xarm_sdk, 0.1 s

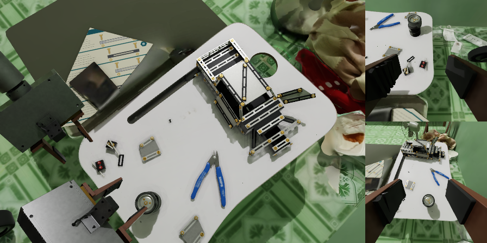R 493 -48 204, 75 17 -64, 23 -97 0, 56. L 433 116 120, 13 -68 -72, -98 -20 1, 60. Camera 570 -114 719, 14 26 -96, 87 -50 -1
right.set_servo_cartesian([492.9, -47.8, 203.9, 179.9, -50.2, 13.2])
right.set_gripper_position(665)
left.set_servo_cartesian([433.4, 115.5, 119.7, 179.0, -43.7, -77.5])
left.set_gripper_position(705)

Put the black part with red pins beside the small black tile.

right.set_servo_cartesian([492.3, -49.0, 201.1, 180.3, -49.9, 12.9])
right.set_gripper_position(652)
left.set_servo_cartesian([435.1, 118.1, 124.8, 179.5, -43.9, -77.8])
left.set_gripper_position(706)
